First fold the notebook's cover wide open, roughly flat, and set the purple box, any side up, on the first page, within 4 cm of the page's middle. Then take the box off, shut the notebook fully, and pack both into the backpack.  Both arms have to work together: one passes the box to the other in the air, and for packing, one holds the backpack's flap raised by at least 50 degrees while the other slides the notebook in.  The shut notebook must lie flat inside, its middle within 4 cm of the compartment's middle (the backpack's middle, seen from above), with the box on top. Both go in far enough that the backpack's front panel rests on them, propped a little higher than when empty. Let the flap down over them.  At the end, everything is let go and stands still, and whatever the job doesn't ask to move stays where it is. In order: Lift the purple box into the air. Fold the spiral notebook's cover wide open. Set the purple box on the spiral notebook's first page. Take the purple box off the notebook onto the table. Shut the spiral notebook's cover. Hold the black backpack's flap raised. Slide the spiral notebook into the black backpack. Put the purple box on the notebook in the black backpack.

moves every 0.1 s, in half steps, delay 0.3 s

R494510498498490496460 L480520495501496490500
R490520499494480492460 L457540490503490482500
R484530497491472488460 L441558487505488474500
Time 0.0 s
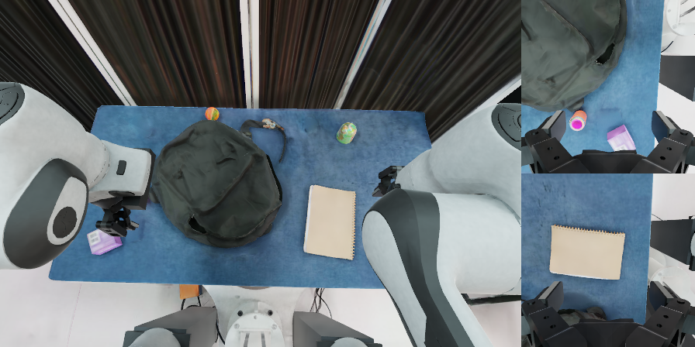C569 R560638278499600498497498400085e557554160 L439638284502600501496501400085e431554166

R482540497489468485463 L433572480506486468500
R484546497487466483478 L435576476508486465500
R486548499487464483489 L441574475508486465500
R486548501487464483500 L445572477510488465500
R486548501487464483500 L445570479510488465500
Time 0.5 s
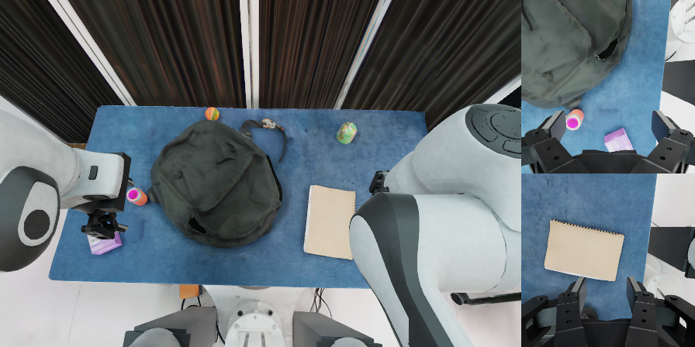C569 R557640278503600496507496400036e557553162 L430645284512599503503502400085e430554166

R486548501487464483500 L447568481508488467500
R486548501489464483500 L443572483506486468500
R488548501489464483500 L439576487506486468500
R488546499489464483500 L437578490504486468500
R488546499487464483500 L435580488504486468500
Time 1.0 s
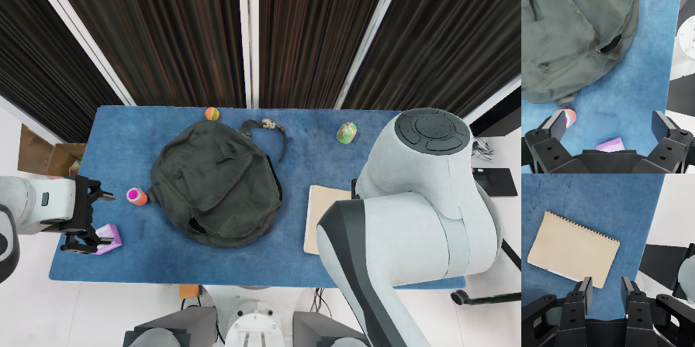C569 R554646277513599491526488404030e558551167 L418656280531595510513506401085e426554165

R486546499487462485500 L433582488502486470500
R486546499487464485500 L431578492502488472500
R486546501487464485500 L430576496502488472500
R486548501489464483500 L426576498502488472500
R486546501489464483500 L424576496501490474500
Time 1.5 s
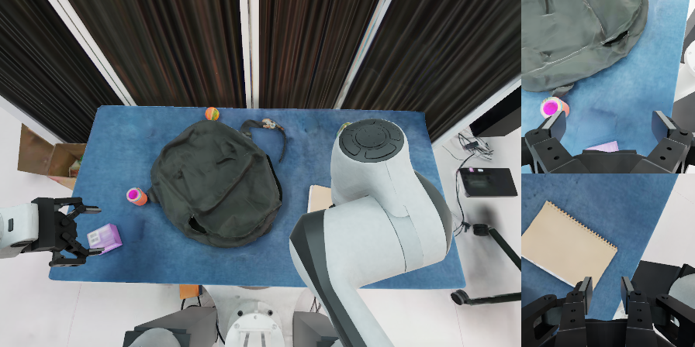C569 R551653277524596489543479412030e557549173 L407668276549585519525508403085e421552174

R486546499487462485500 L421578492499490474500
R486546499487462485500 L421576488497492478500
R492536498489472489500 L431566492493498488500
R492536498491474488500 L429572488492500492500
R490538501491470486500 L429578490491500488500e505588764
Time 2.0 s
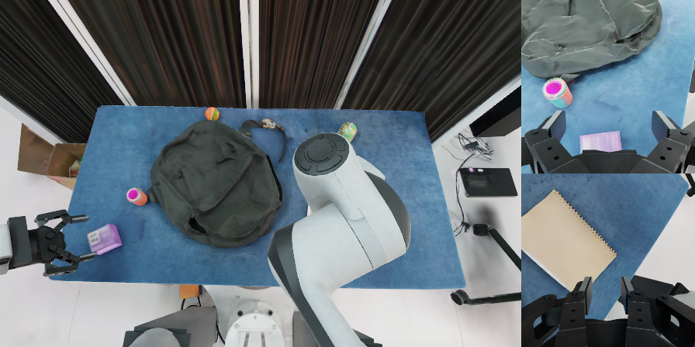C569 R547659276535593489557470424030e556547179 L396678275564570532538508408085e414549196

R488540501489466485500 L425582486497494478500
R486544499489464485500 L423586480499492474500
R482552497485460483500 L441570481499494480500
R480556497485456481500 L463548490499496488500
R476560497483452479500 L486526505
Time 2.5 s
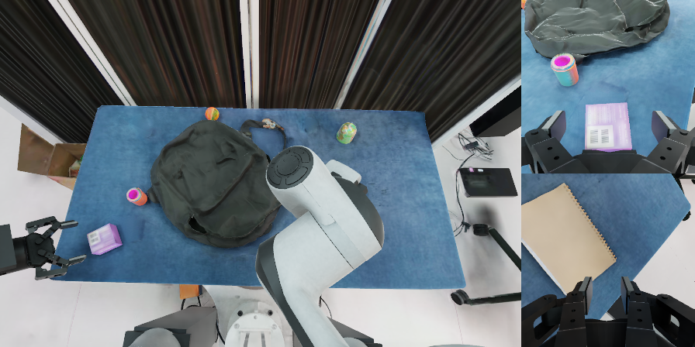C569 R545663276543590491566462436030e555546184 L385688274570563535543503410085e417556237

R474564497483450479500 L499508514
R472564498481448479500 L503502516
R472564498481448479500 L503500514
R472562498481448479500 L502502508
R472562500481450479500 L502504504
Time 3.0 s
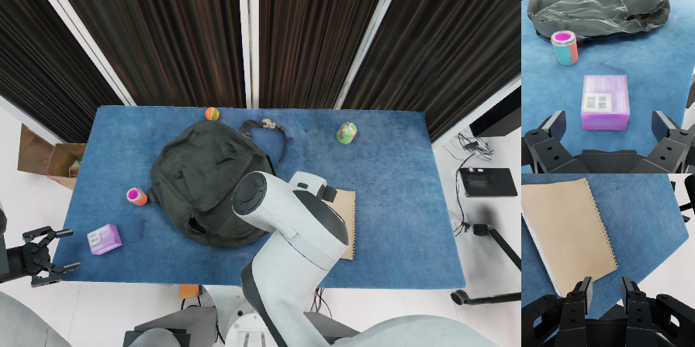C569 R541671276555584497575450457030e552546193 L379695271573559535545498411085e409566251

R470560502481450479500 L500506500
R470560502481450479500 L500506498
R466560504481450479500 L500506498
R466560504481450479500 L500506496
R466562504481452479500 L500504498
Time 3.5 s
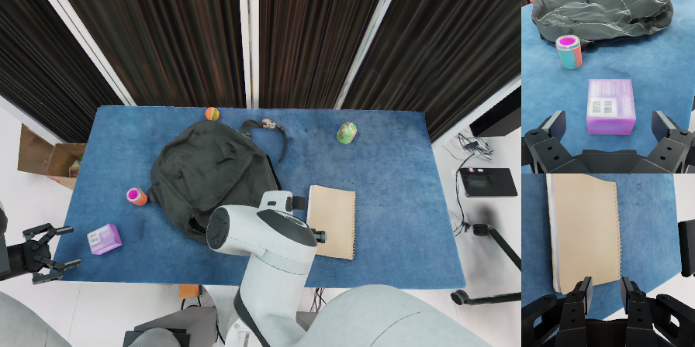C569 R536681275564576508576437486030e548547204 L379695272573558537545500411085e409566251

R468562504481456479500
R474564505485466483500
R482562505489476487500
R486556507491484488500
R492550506496492492500
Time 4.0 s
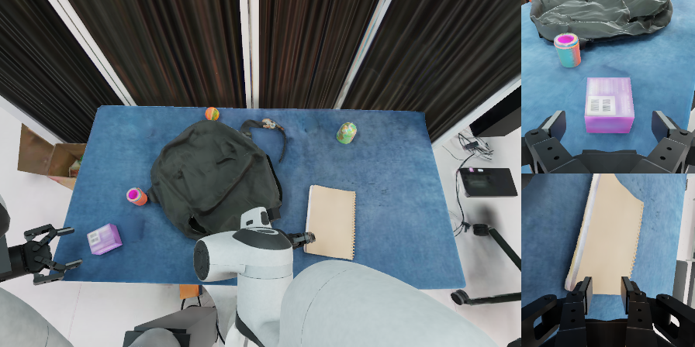C569 R531690275568570521569429513030e543549216 L379695272573558537545499411085e409567252

R494544506500496494500
R496536506
R498532506
R500530506
R500528508
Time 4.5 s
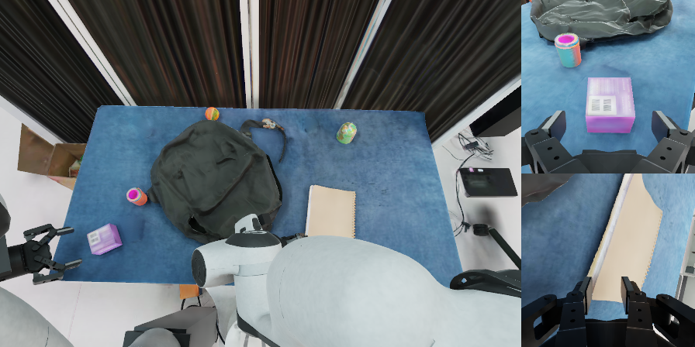C569 R529699274569568524565427523030e540553226 L379695272573558537545500411085e409567252

R500530506
R498526506
R498520506
R498516506
R498512506
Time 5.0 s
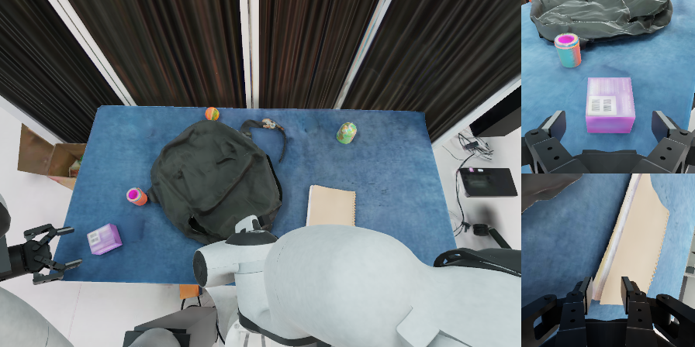C569 R530702275569568524564427523030e538555230 L379695272573558536545500411085e409567252

R500510506
R500508506
R500510504
R500508502
R500506502
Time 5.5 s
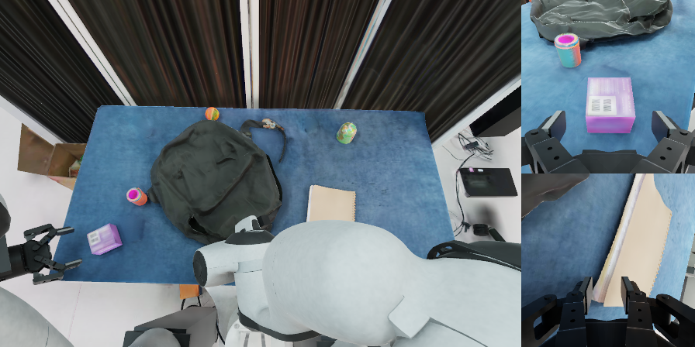C569 R529703275569568524564427523030e538556231 L379695272573558536545500411085e409567252

hold
hold
R500496500
R500496500
R500496500
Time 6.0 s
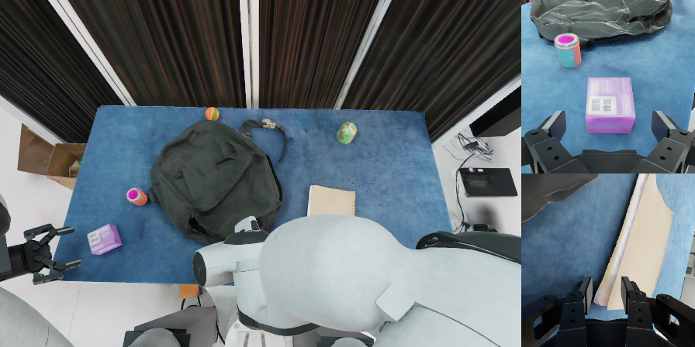C569 R529705275570567525563426522030e537558233 L379695272573558536545500411085e409567252

R500496500
R500496500
R500496500
R500496500
R500496500
R500496500
R500496500
R500496500
R500496500
R500496500
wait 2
R502498496
R502500496
R502500496
R508504492 L508518502
R513506487 L514536505
R515506487 L525546509
R513506489 L531554512
R510504493 L533554512
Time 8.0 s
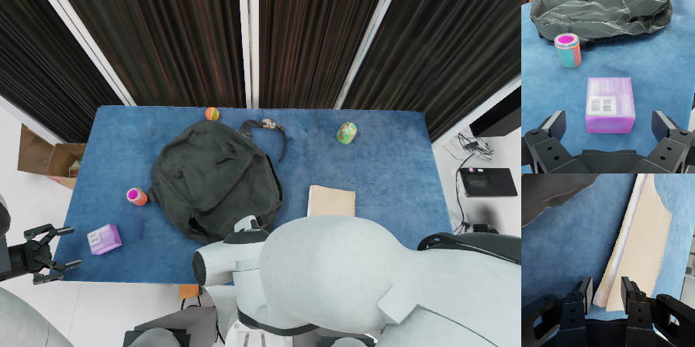C569 R529705276570567525563426522030e537557233 L379695272573558537545500411085e409567252

R506504498 L533550512
R508502500 L531546512502504504500
R510502499 L531544512504504504500
R514502499 L527538509504504504500
R516502499 L520532507504504504500
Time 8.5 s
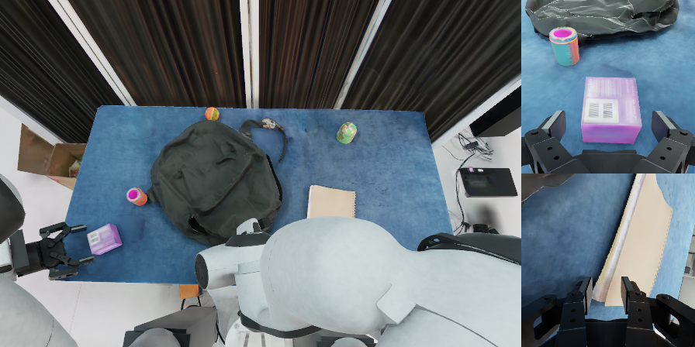C569 R531705274571566524562425523030e537557233 L384702275574557537546497411085e409570255

R518502499 L512526501504502506500
R520504499 L506520500504502506500
R522504501 L504516500504502506500
R522504501 L504514500504502504500
R522504501 L504512500504504504460
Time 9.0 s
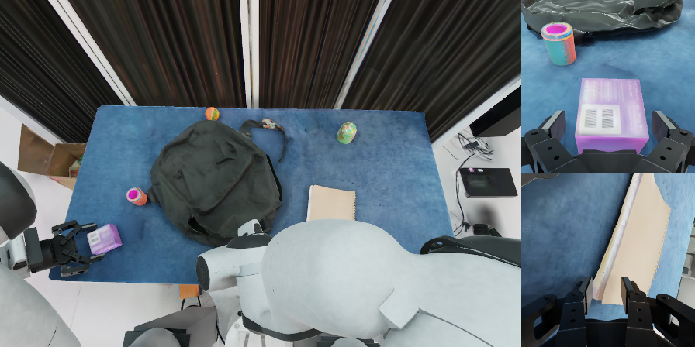C569 R532705273571566525561425523030e537557232 L388705277574557536546497411085e410572258

R520502499 L504512500504504504460
R520500499 L504512500504502504460
R518498499 L502510500502502502460
R518496501 L502508498500500502460
R518494501 L502508498500500502460
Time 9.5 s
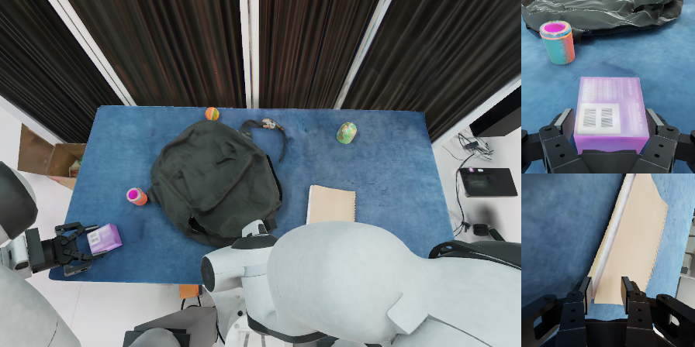C569 R535704273571566525561424523030e538556231 L388706277573557536545499411062e411572258

R518492501 L502508498500500502460
R520492499 L502508498500500502460
R522488499 L502492498
R524486499 L502476498
R536480500493492510500 L502446498
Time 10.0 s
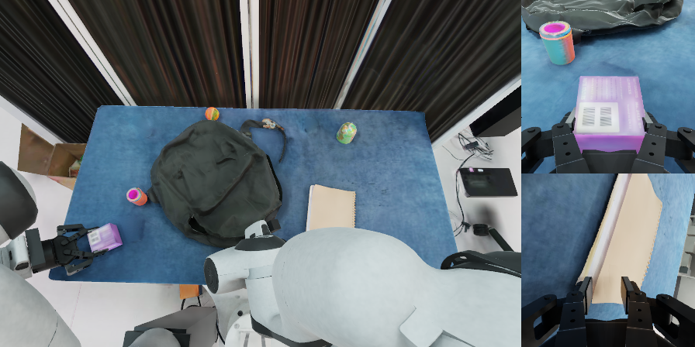C569 R537703273571566525562424522030e539555229 L388706277573557537545499411053e411572258

R548474501491482517500 L502416498
R548476501491482517500 L504412500e517424419
R554460499489490521500 L508394500e518410391
R552450495485500525500 L512382499
R550438499486512531500 L524380501500502494490
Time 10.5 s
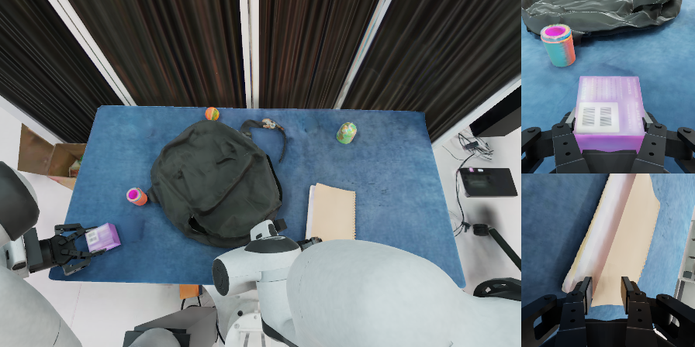C569 R539701273569568526563427525030e542552224 L388704277572559536545500410053e412571257

R552430501486522535500 L536384504500504496490
R554430505490530539500 L557402511500510496490
R556434505492532540500 L575420514500512496490
R556446505494534540500 L591440515500516496490
R554456503496534540500 L599456514498520496490
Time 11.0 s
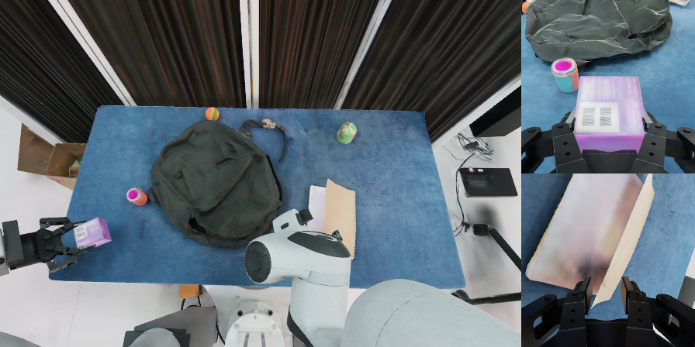C569 R549691273557580518574440529030e551546204 L389688278573559534542501409053e416558241

R540472502498526532500 L579466508498516496490
R536480502500526532500 L577472508498516496490
R536484502500528534500 L579474510498518498490
R530490500500524530500 L565476508498516498490
R538488506500524530500 L573474512496518500490
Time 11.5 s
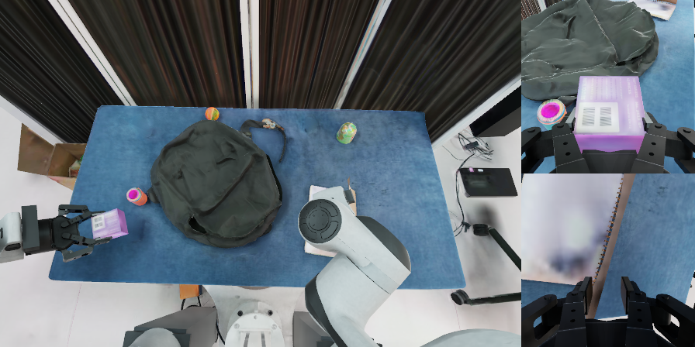C569 R560681275542590506589457515030e558546187 L404681282577558527532501405053e420550227

R542486508500526532500 L579472514496520500490
R535488508502522528500 L565472510498516500490
R547488517502520534500 L573472512498518498490
R557490523504516540500 L575472514498518500490
R551492523504512534500 L563474510498516500490
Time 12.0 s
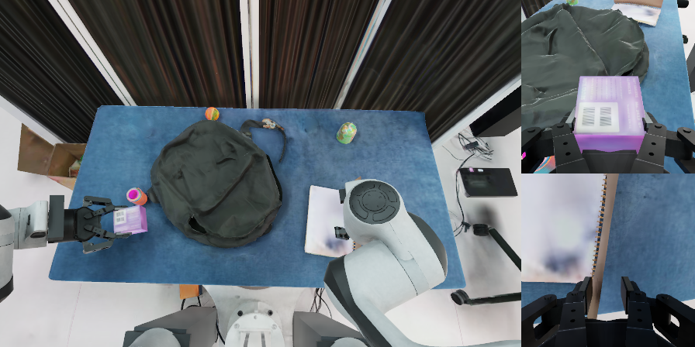C569 R567679275528596499596472502030e562547183 L418680285580558518521501402053e422549223

R563498522504508536500 L569474514498516500490
R567504522504506540500 L575472518498518500490
R555506519504504534500 L563474516498514500490
R563516518504504536500 L571472520498514500490
R565526516502504538500 L576472526498516500490
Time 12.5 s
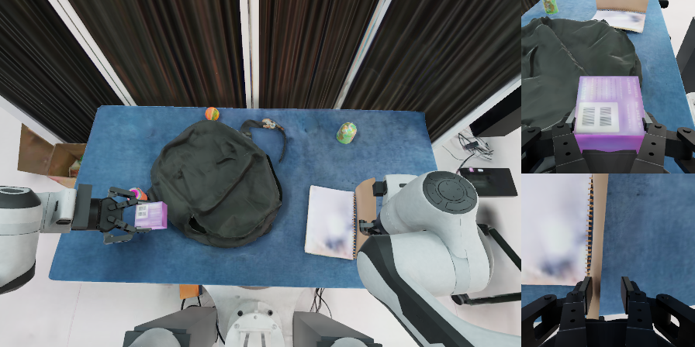C569 R576678277507600499600493495030e566547181 L431679287581558507508501400053e424548222

R553530517502502532500 L562472527500512500490
R565542516500504532500 L568470532500512500490
R569550516500504534500 L572470536500514500490
R563546516497502526500e518496609 L560472533498512500490
R573556512495502526500 L566474532498514500490
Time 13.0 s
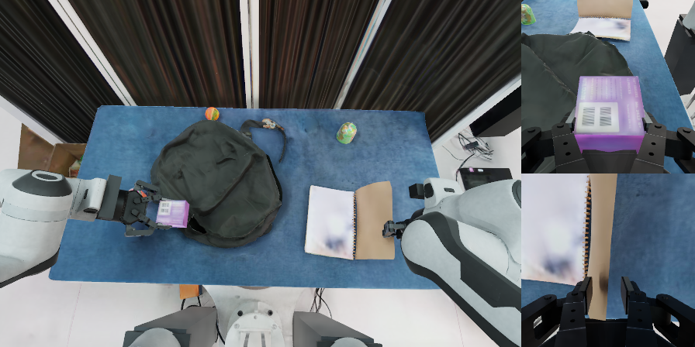C569 R585679276483598502598517494030e572548183 L445678289582558497496500400053e426548222

R575562512496502528500 L570476534498516500490
R567554512497500522500 L558480531496512500490
R579566512495498518500 L564482534496514502490
R581574511495498518500 L570484536494518502490
R569570510493498512500 L558486533494514502490
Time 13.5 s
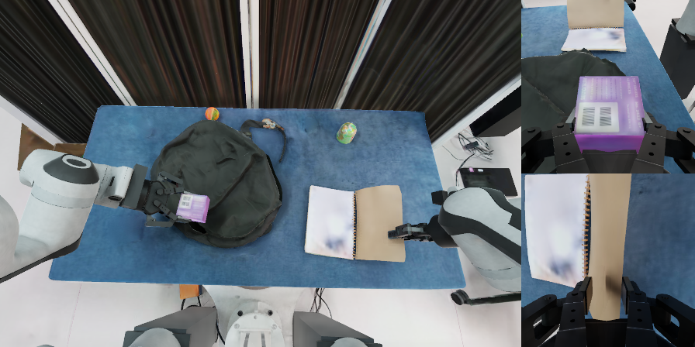C569 R591687276457590506590543494030e576548199 L459675292581557489485502401053e430548224

R568580504493496510500 L566486534494516500490
R556584503493498514500 L572488536494518500490
R542566508497500514500 L560488533494514500490
R543554510501510510500 L566486536494516502490
R543544514502518506500 L572486538494518502490
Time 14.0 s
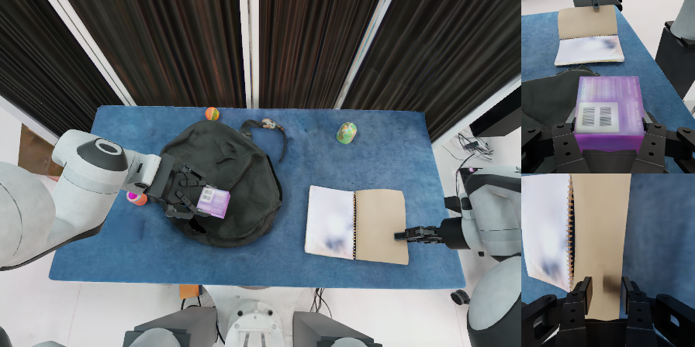C569 R598696276444583504583556495030e565554232 L472673295579558481475502403053e435549227

R535532516504518504500 L560484535494516500490
R541520514504516502500 L568484538494516500490
R549514511504514500500 L574484540494518502490e532520540
R549512511502510498500 L560484535494514502490e524518535
R555510511502508498500 L568482536494516502490
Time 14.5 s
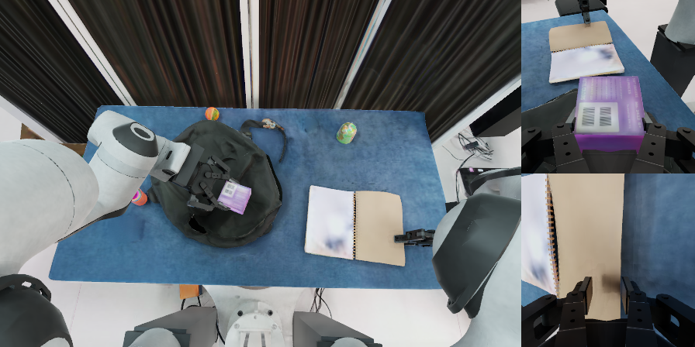C569 R601704276438579506578562489030e567563245 L485672299576558471463502407053e441552232

R559510511502506498500e525524523 L568480538496518500490
R553512509e523524523 L552480537496514500490
R547484509 L530484532496508502490
R539458508 L509486526494504502490
R507444512500492494540 L497486520494500502490
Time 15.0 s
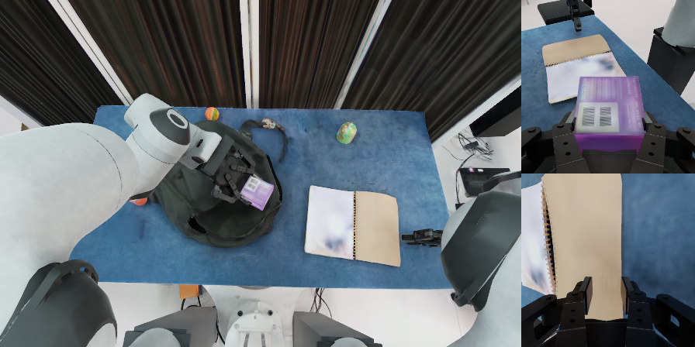C569 R606703277438578510577562487030e570563246 L499672302572558462453502412053e447554237

R477436517503484490540 L493484516
R461440520505484488540 L493482516
R437450520507482486540 L493480514
R427458512509480483529 L493482514
R418462509509478481516 L491488511
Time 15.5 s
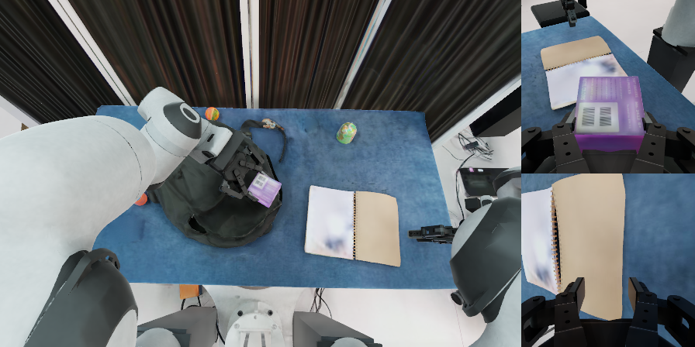C569 R609698278439579509578562490044e570561243 L502672304571558460450502414053e449556239

R442470503507484488500 L490496505
R440468507509484487500 L492502498
R440466509511484487500e536468384 L496504494
R435464512513480483500 L500504494
R449470511511488489500 L502504496
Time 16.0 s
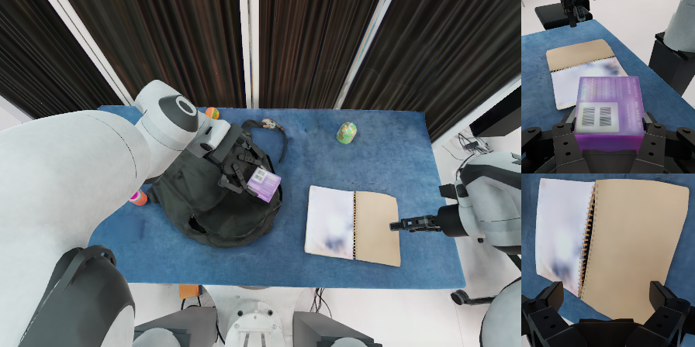C569 R593690282445584502584554507085e566551225 L502669306572557460451500413053e449556240

R445466513513486489500
R445466513513484487500
R437466514513480483500
R449472513509486487500
R443472515509486487500
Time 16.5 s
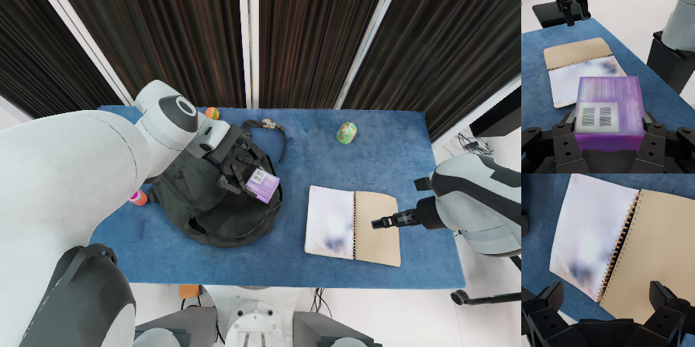C569 R581685284451587499585548523085e570547210 L501670306571558459451499413053e449556240

R441472515511484485500
R433470518511480483500
R449476515509486485500
R443474515509484487500
R443474517511484485500
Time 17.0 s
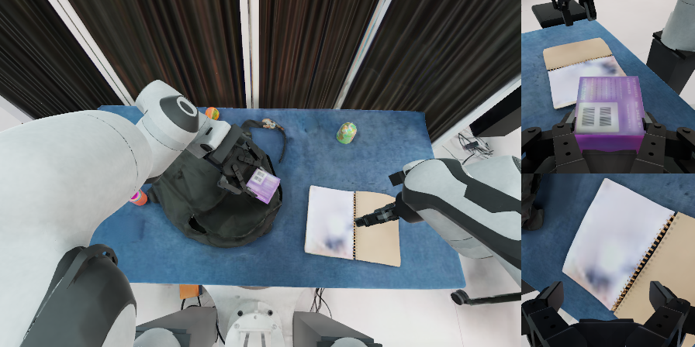C569 R568679287457590498584540537085e572547200 L502670305571558459450499413053e449556240

R433470520513480483500
R449478517509486487500
R443476515509484487500
R443474517511482485500
R435470522513480483500
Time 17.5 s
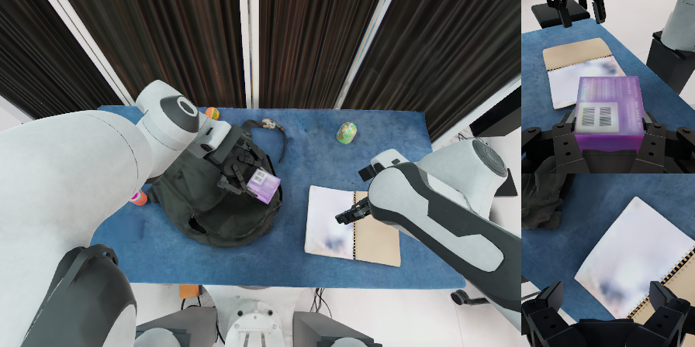C569 R555674289465594497580531552085e572546195 L502670305571558459450499413053e449556240

R449476519509486487500
R443474521509486487500
R443472525509482487500
R434466532511480483500
R450472529509486487500
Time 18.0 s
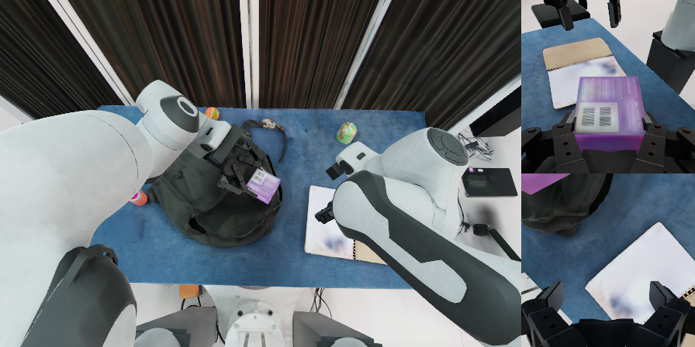C569 R542670291472596497573523564085e571546193 L502670305571558459450499413053e449556240

R444470529509484487500
R442470529509482485500
R436470532509480483500
R446476529507486488500
R451480527505488488500
